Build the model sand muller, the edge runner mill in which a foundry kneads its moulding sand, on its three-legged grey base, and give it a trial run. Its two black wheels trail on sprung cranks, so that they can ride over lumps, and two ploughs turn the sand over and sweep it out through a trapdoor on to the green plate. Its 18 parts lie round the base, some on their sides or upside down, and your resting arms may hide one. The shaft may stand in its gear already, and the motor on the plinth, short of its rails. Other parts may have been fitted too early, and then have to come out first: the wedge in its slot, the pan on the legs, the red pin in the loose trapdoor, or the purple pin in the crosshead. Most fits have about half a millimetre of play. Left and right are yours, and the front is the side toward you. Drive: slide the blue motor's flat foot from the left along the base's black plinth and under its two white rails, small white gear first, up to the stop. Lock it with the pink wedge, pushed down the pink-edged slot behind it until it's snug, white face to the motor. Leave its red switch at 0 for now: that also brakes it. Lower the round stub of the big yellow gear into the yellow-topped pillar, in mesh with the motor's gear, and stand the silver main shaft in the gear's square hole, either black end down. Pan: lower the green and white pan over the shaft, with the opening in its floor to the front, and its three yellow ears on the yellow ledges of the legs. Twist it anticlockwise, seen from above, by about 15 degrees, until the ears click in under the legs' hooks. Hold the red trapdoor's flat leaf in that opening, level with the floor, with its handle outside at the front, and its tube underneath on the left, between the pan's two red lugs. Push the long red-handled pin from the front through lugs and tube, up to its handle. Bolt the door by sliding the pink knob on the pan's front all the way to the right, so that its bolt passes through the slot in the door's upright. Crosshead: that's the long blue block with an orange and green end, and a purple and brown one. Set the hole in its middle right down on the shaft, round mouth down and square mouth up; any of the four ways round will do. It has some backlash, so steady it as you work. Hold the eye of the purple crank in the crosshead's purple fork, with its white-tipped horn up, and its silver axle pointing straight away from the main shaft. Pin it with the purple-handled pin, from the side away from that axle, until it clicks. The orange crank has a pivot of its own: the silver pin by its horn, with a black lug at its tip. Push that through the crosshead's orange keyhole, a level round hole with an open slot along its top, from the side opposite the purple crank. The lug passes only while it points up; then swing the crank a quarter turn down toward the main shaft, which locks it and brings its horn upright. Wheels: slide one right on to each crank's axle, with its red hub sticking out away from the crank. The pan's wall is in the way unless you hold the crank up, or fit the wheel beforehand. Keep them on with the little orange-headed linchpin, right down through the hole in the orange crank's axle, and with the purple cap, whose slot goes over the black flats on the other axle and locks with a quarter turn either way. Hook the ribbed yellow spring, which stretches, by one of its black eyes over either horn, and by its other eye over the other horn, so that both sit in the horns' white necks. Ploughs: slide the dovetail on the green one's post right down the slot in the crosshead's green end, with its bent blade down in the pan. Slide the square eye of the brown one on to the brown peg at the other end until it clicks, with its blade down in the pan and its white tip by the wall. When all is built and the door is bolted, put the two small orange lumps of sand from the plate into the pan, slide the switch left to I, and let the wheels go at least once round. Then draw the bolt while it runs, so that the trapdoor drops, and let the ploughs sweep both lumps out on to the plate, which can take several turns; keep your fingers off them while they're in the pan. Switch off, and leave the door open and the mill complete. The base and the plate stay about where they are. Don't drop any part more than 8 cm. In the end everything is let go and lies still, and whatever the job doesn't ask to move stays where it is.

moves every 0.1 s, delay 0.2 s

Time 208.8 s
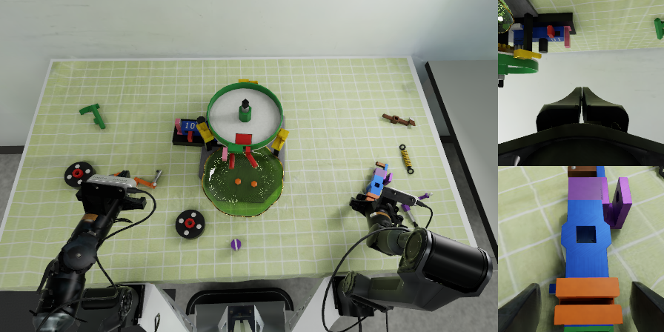C566 R601711318527570566593499463057 L434662316511543590401500512000

R500500500500500500461
R500500500500500500461
R500500500500500500461
hold
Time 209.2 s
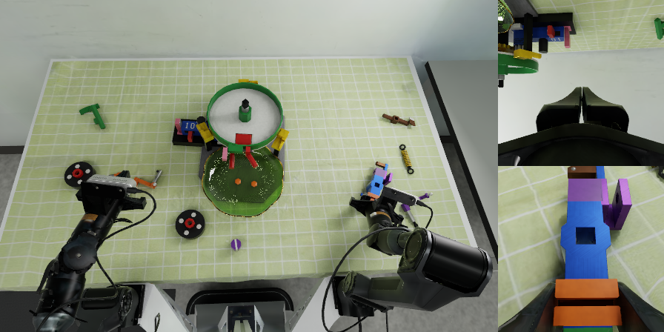C566 R601711318527570566593499463040 L434662316511543590401500512000

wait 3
R501485502501500500490
R502471504502500499490
R503457518506498496490
R507445536512496493490
R503440554515492491490
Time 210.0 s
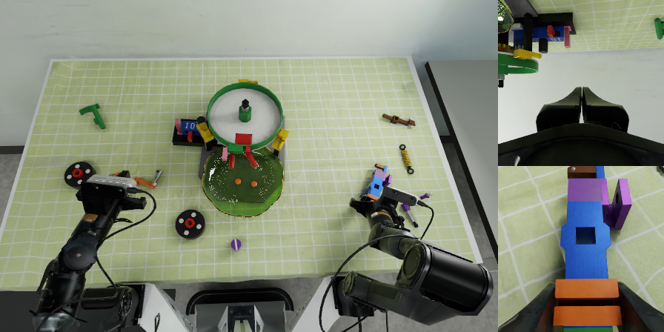C566 R600709316526573563593499463040 L434662316511543590401500512000

R495439564514489491490
R488447560512488492490
R485454552510489494490
R484460545509490495490
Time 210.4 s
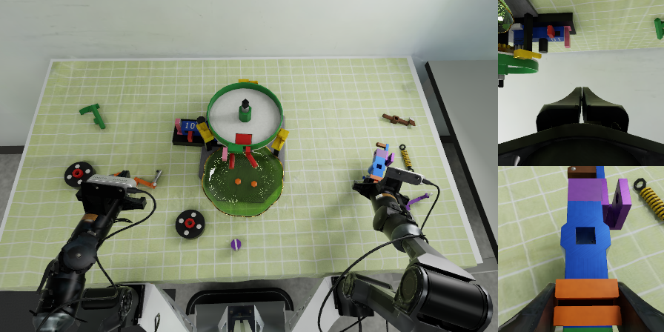C566 R599696330523567570596498471040 L434662316511543590401500512000

R490469532507493496490
R488467532508493496490
R484464534509492497490
R479460539509491497490
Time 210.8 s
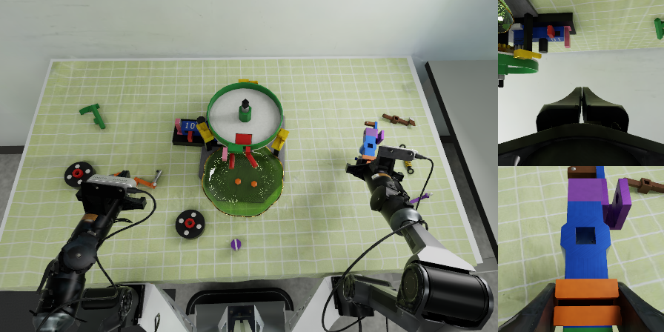C566 R592689340516565574598496482040 L434662316511543590401500512000

R485464532509493497490
R483464530509493497490
R479463531509492498490
R474460534510490498490
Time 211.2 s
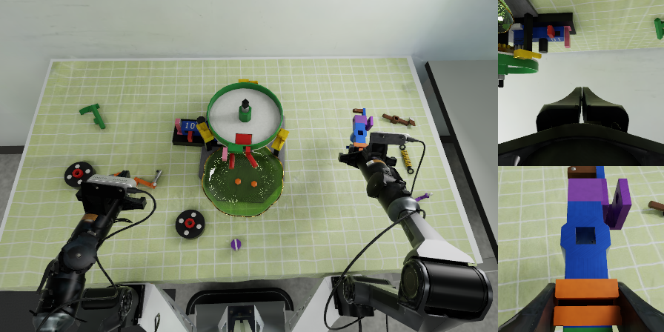C566 R585684348508565576600497492040 L434662316511543590401500512000

R481463528510493498490
R479462526510493498490
R475461526510491498490
R470458529510490499490
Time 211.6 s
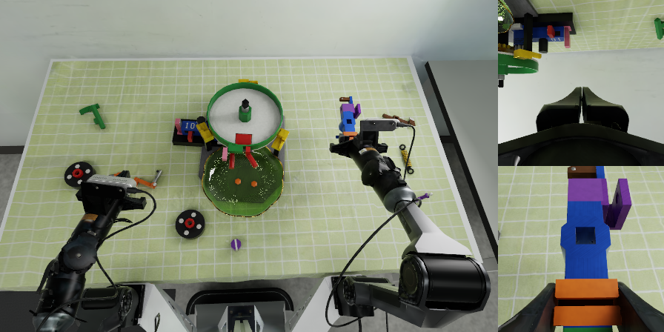C566 R577679354501564577600498501040 L434662316511543590401500512000

R478461524510492498490
R476460522511492499490
R473459522511491500490
R467457524511490501490
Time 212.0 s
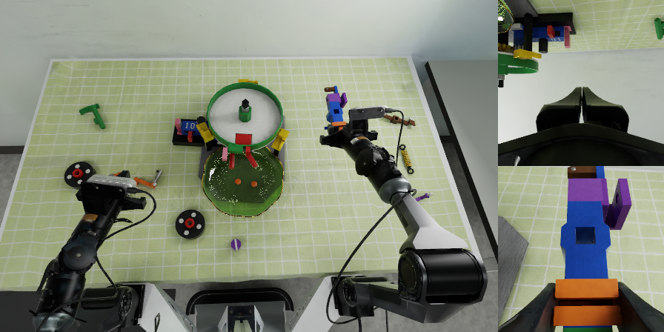C566 R568675359492563578599498512040 L434662316511543590401500512000

R475460520510492500490
R474460517510492500490
R471459516510491501490
R466456517511490501490
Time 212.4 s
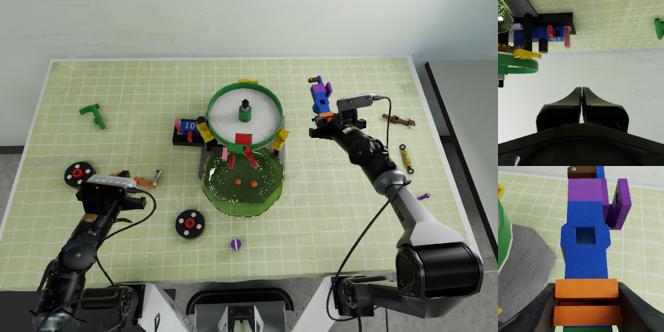C566 R558669363483561577597499523040 L434662316511543590401500512000

R475460515511493501490
R473459513511493501490
R469458511510492501490
R464455511510490502490
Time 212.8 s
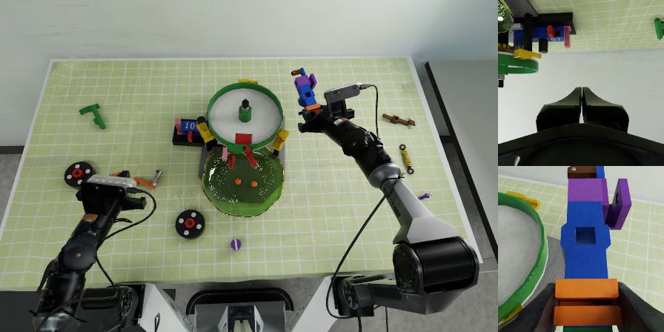C566 R547664365473559576594499533040 L434662316511543590401500512000

R473459510510493502490
R472460508510492502490
R469459506510491503490
R463456506510489503490
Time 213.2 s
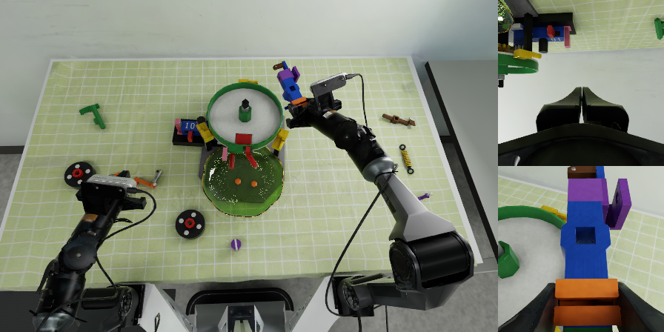C566 R537659366464557574590500544040 L434662316511543590401500512000

R473459506510493503490
R470459503510492504490
R466460501510491504490
R462459500510489504490
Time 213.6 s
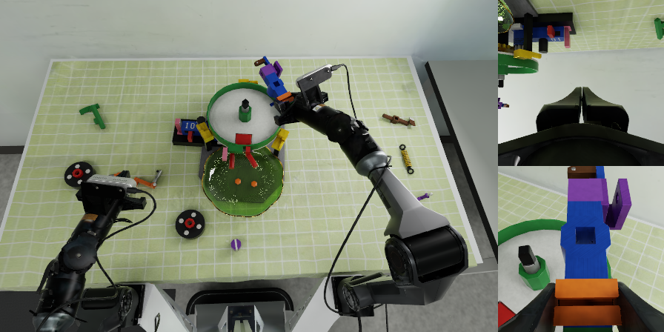C566 R527655366455555570584500554040 L434662316511543590401500512000

R472462501509492504490
R475474500505494502490
R479484500501495501490
R482490502500496500490
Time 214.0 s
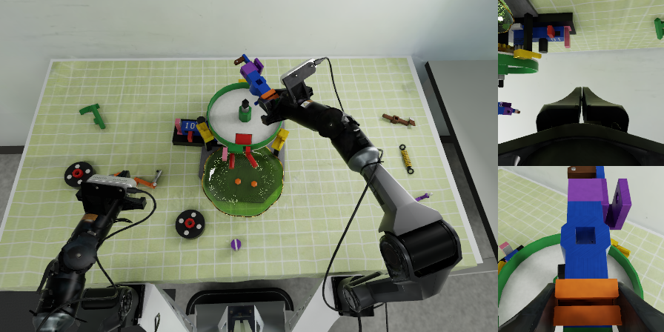C566 R516651364446553565577500564040 L434662316511543590401500512000

R487487502
R493486503500500498490
R496484504498501496490
R498483505497502496490
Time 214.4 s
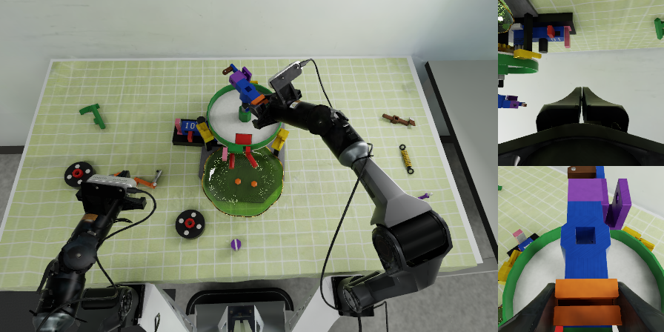C566 R511656363444559558573503568040 L434662316511543590401500512000

R499481505
R498481505502501499490
R497481506503501500490
R497482506503501500490
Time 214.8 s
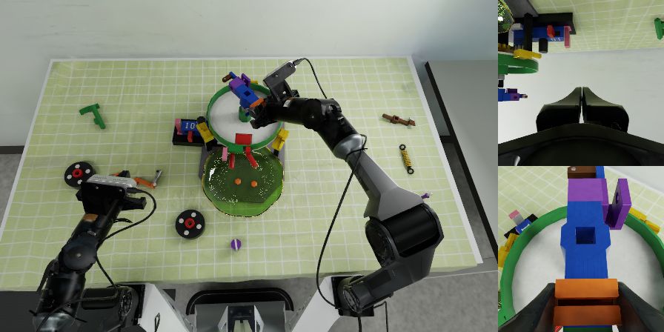C566 R511660362450569552574503568040 L434662316511543590401500512000

R497485505502501500490
R497486505
R497486505503501501490
R498486504504500501490
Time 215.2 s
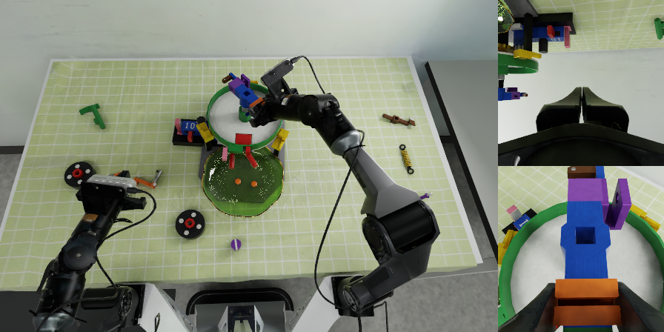C566 R511659362452572550574502568040 L434662316511543590401500512000

R498486504504500502490
R498486504504500502490
R498486504504501502490
R498487504504501502490
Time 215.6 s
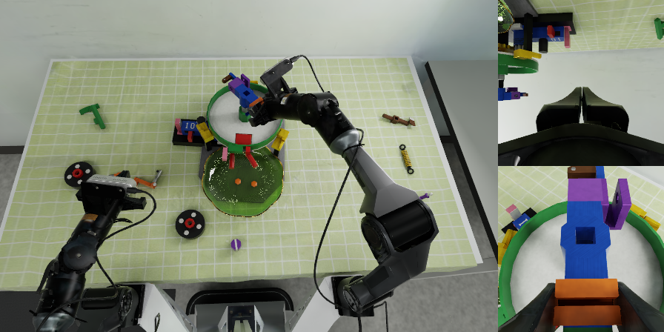C566 R511659363452572550574502567040 L434662316511543590401500512000

R498487504504500502490
R498488503504500502490
R499489503503500502490
R499491502503501501490
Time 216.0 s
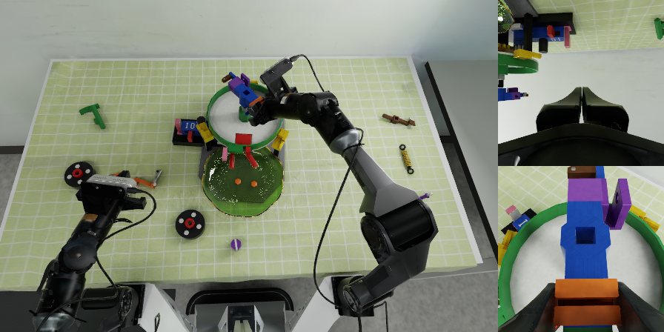C566 R511659363452572550574502567040 L434662316511543590401500512000

R499492502
R499494501
R500496500
R501497500
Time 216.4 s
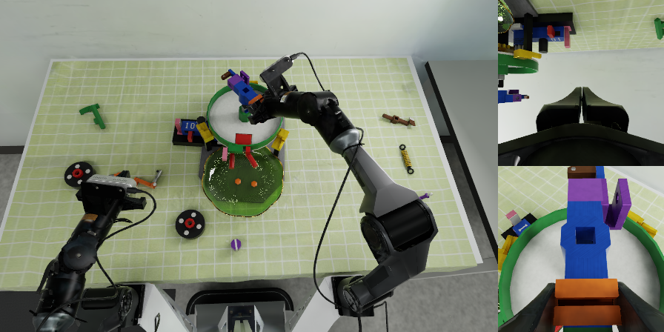C566 R510658364452571552574501567040 L434662316511543590401500512000

R501498500
hold
hold
hold
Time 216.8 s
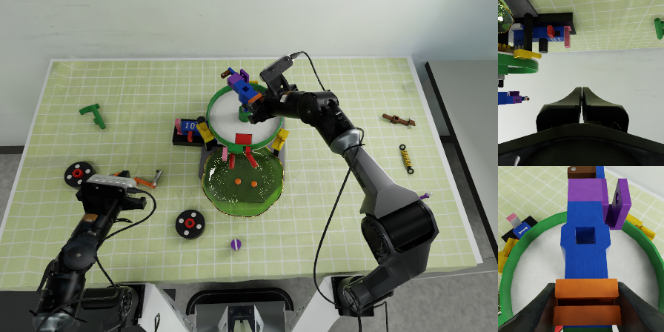C566 R510657364452570552574501567040 L434662316511543590401500512000

hold
R501503500500498500490
R501506500
R502509501500497500490
R504511501500497500490
R504510501
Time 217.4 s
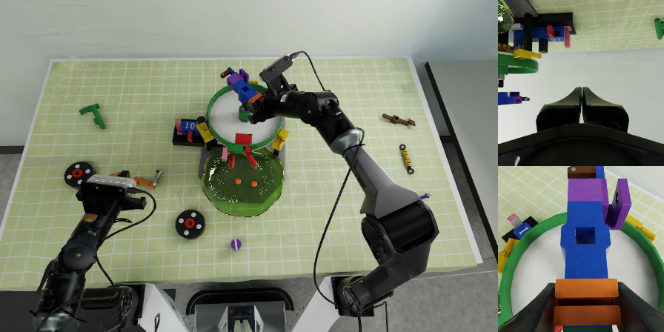C566 R510657364451570552573500568040 L434662316511543590401500512000

R503508501
R502506500
R502506500
R502506500
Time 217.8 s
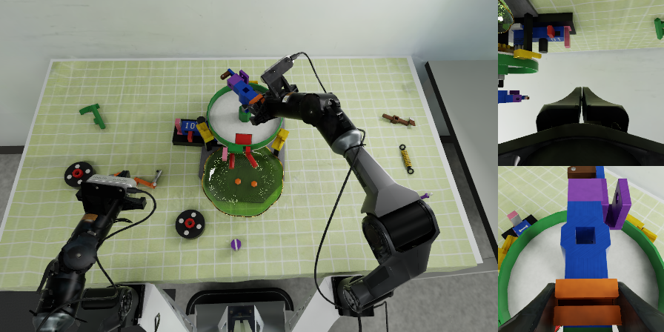C566 R510658364450569552572500570040 L434662316511543590401500512000

R502506500
R501505500
R501504500
R500504500
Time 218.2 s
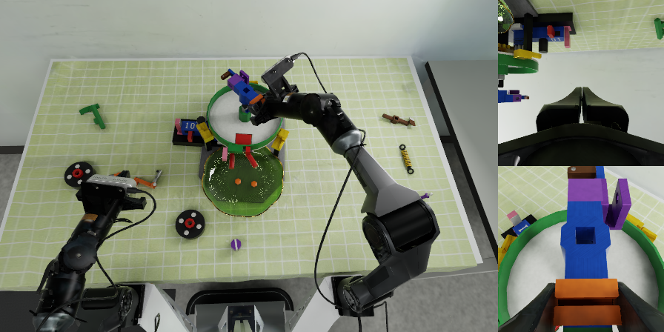C566 R511658364450569552572500570040 L434662316511543590401500512000

R500503500
R500503500
R500502500
hold
R500503499
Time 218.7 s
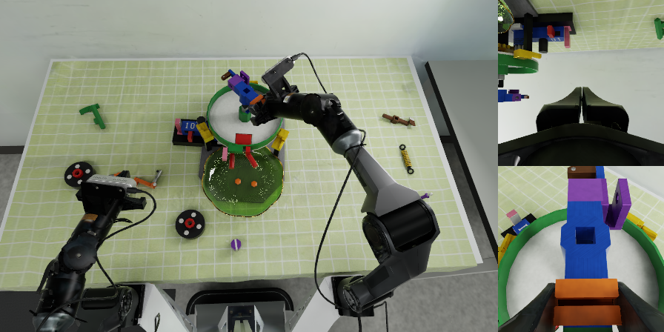C566 R511659364450569552572500570040 L434662316511543590401500512000

R499504499
R499506499
R499505500
R498506501
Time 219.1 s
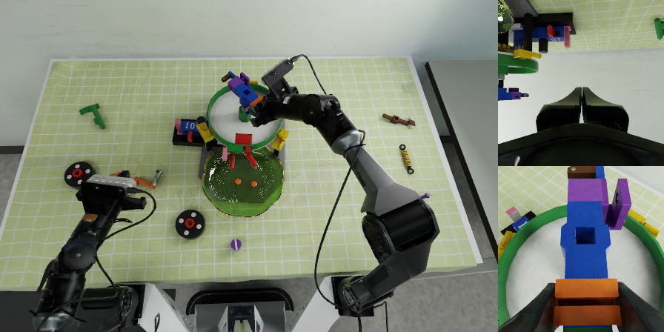C566 R511660364450570551572501570040 L434662316511543590401500512000

R498507501
R498507500
R498508499
R498509499
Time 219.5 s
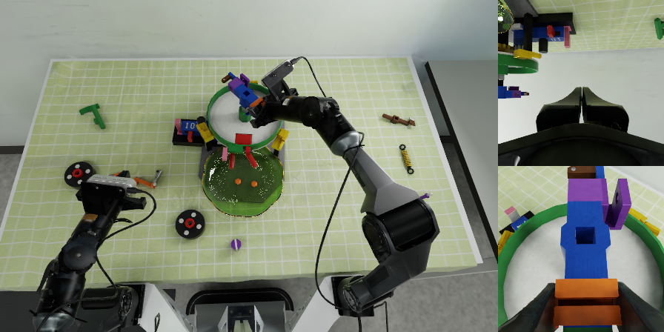C566 R511662364450569552572501569040 L434662316511543590401500512000

R498508500
R499508500
R499509500
R498508500
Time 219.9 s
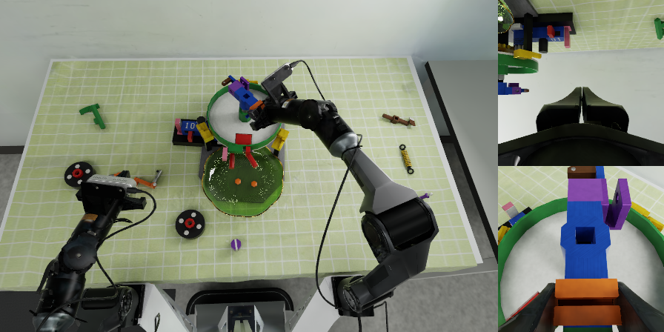C566 R511664364450570551572501569040 L434662316511543590401500512000

R499509500
R499511499
R499510499
R499509499500499499490
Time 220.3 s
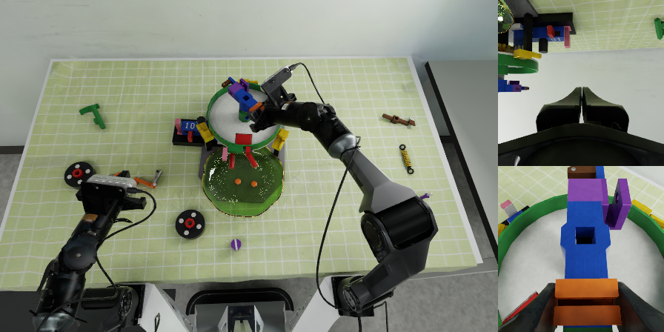C566 R511666364449569552572501569040 L434662316511543590401500512000

R499509499
R499509499
R499510498498499499490
R499510497
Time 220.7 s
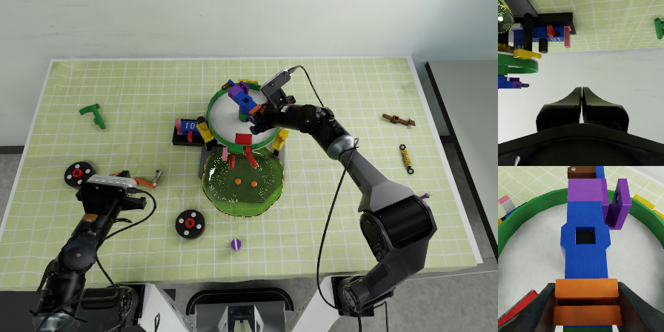C566 R511669364450569552572500570040 L434662316511543590401500512000

R499511496497499498490
R500513495496499498490
R500516494495499498490
R500517493495498497490
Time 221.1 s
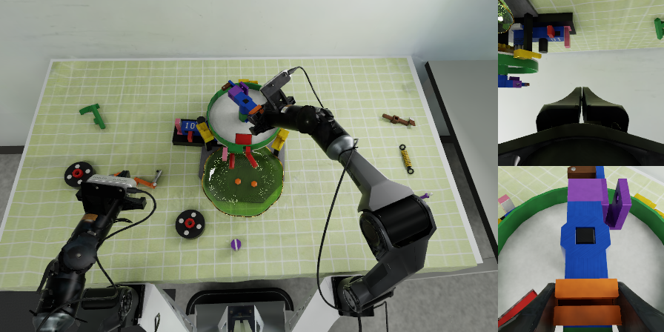C566 R511669364449569552572500570040 L434662316511543590401500512000

R500520492494498497490
R500523491493498497490
R500524491493498497490
R500526490492498496490
R501529489491497496490
R501530488491497496490
R501533487490497495490
R501536486489497495490
R501537485489497495490
R501536485489497495490
R501536485489497495490
R501536486489497495490
R501536486489497495490
R501536485489497495490
R501534486489497496490
R500500500500500500490
hold
R500504498
R500505498
R500504498499499499517
R500504498499500499517
R500505498499500499513
R500503499
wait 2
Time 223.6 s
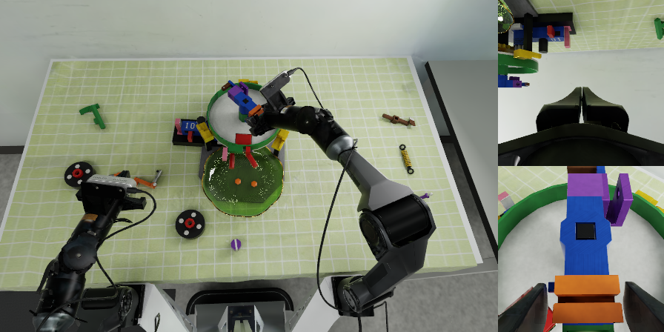C566 R511671364450570551571500570055 L434662316511543590401500512000

hold
hold
hold
hold
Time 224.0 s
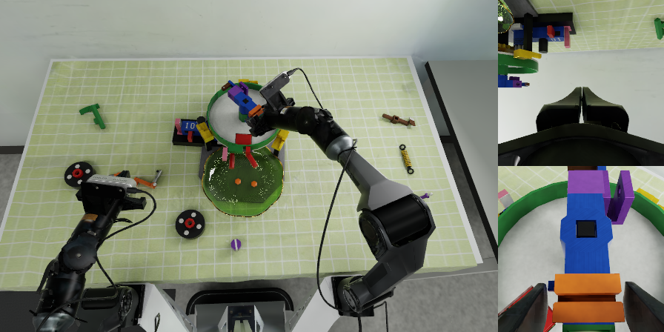C566 R511671364450570551571500570055 L434662316511543590401500512000

hold
R506491494
R512482488
R520475488498502500500
R526470491497504500500
R535480499495509499500
R541489505495513499500
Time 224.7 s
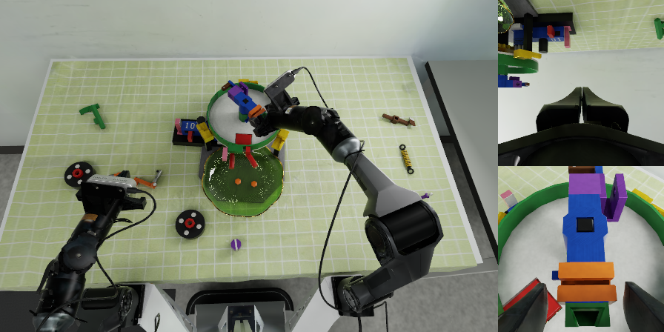C566 R514667361450571550572501569055 L434662316511543590401500512000

R539496507496514499500
R541500507496515499500
R542503505496515500500
R543505504496515500500
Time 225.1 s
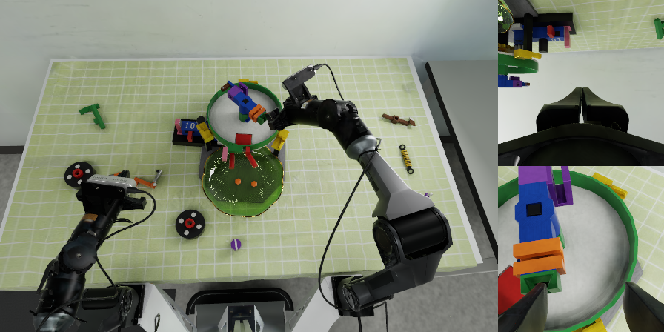C566 R526664363459574552581503559055 L434662316511543590401500512000

R544507502496516500500
R545508500496517499500
R544507500496516500500
R544506499497517500486
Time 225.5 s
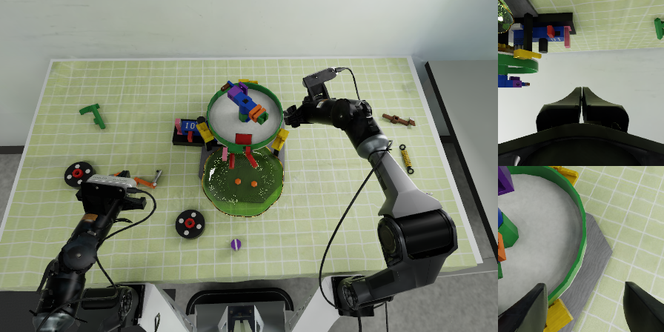C566 R539667365469577555590505544055 L434662316511543590401500512000

R545506498497517500486
R543506497497516500493
R544506496498517500500
R545506495498517500500
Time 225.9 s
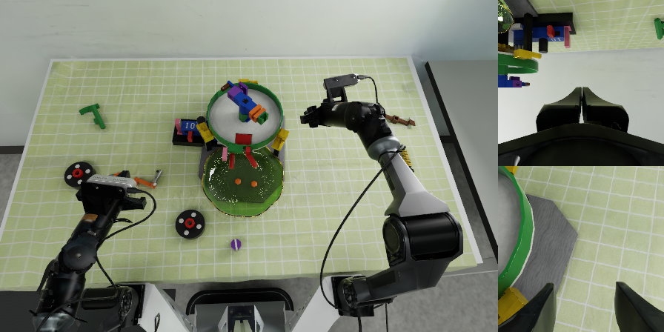C566 R553671366479581555596507526042 L434662316511543590401500512000

R543506494498517500500
R543506493499517500500
R544506491499517500500
R543505490499516500500
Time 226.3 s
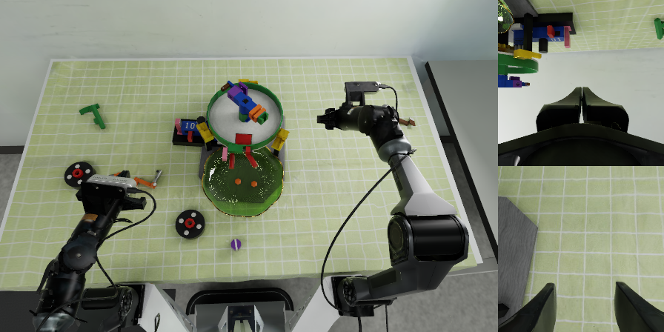C566 R567674364490583555599507507041 L434662316511543590401500512000

R542505488499517500500
R542505487499517500500
R541505487500517500500
R541505485500517499500
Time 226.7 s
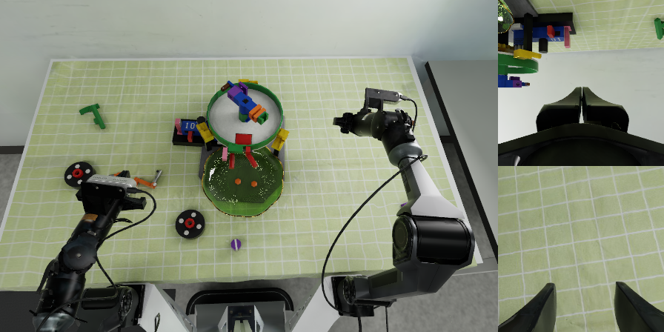C566 R580678361500585553599507488041 L434662316511543590401500512000

R541505483500517499500
R539505482500516500500
R539505481500517500500
R539505479500517500500
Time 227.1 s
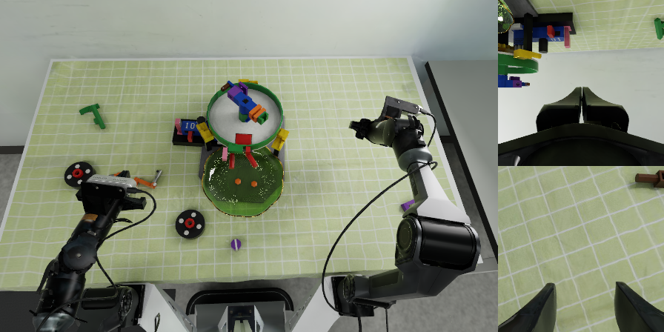C566 R593681357511586550595506469041 L434662316511543590401500512000

R537505479500517500500
R536505477500517500500
R536506475500517499500
R534505476500516499500
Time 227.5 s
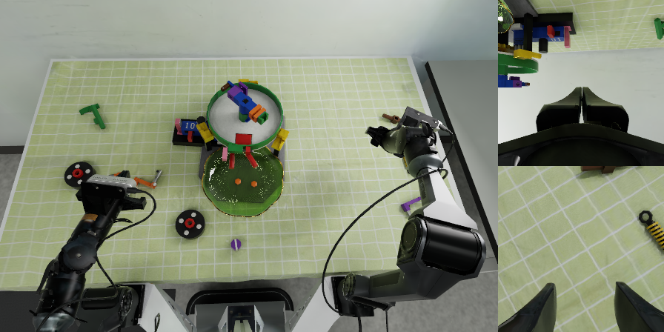C566 R605684351520587546588506452041 L434662316511543590401500512000

R534505474501517499500
R534505472501517499500
R532505473501517500500
R531506471501517500500
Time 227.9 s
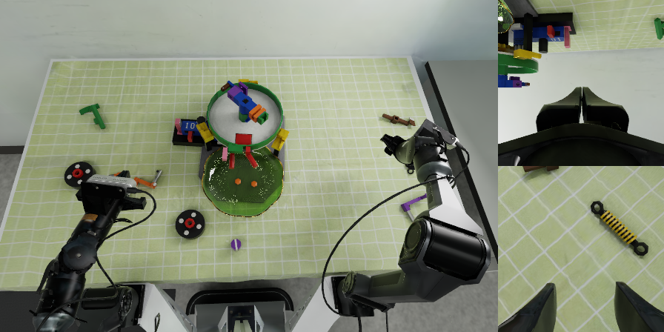C566 R617687343528587540577505436041 L434662316511543590401500512000

R530507469501517499500
R527507470501516499500
R527507469501516499500
R525507468501516499500
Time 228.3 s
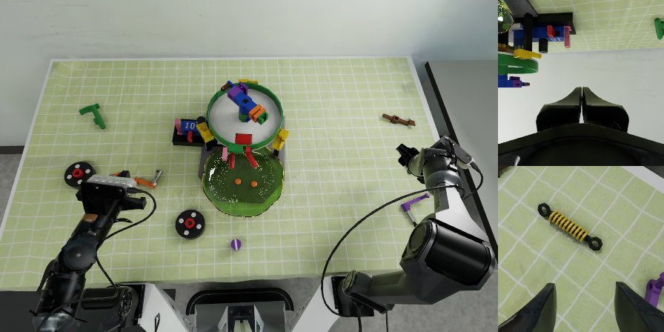C566 R627690334535587534563505423041 L434662316511543590401500512000

R523507469501515499500
R516504478501511499500
R512507484501508499500
R508509487502506499500
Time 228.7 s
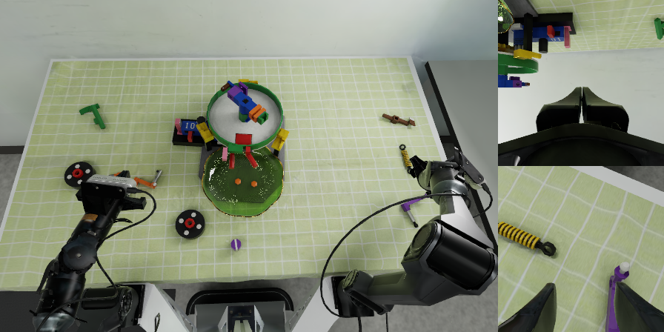C566 R635693325541587527549504413041 L434662316511543590401500512000

R507511487502506499500
R506511488501505500500
R505510490500504500500
R504510492500503500500
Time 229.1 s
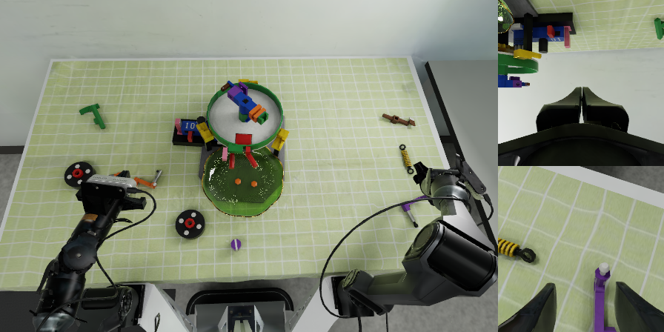C566 R637696321544586526542506409041 L434662316511543590401500512000

R504510492
R504510492500503501500
R504509491499503501500
R503508492
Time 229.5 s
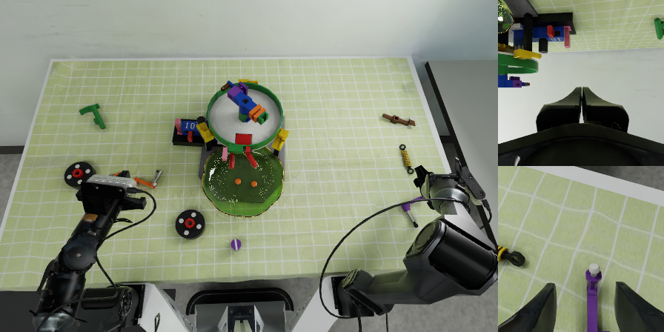C566 R638698319545586526539507408041 L434662316511543590401500512000

R502505494
R501504496
R501503496
R501503496
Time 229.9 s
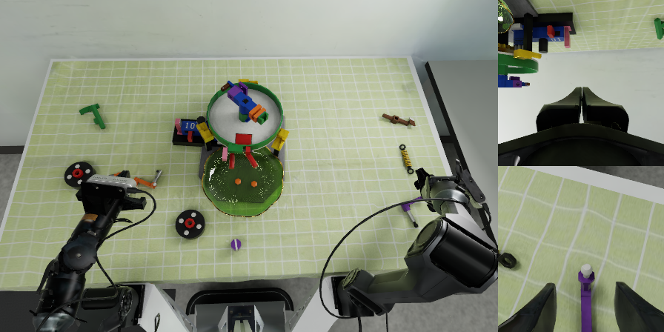C566 R639700318545586525538507408041 L434662316511543590401500512000

R500503496
R500503497
R500502498
hold
hold
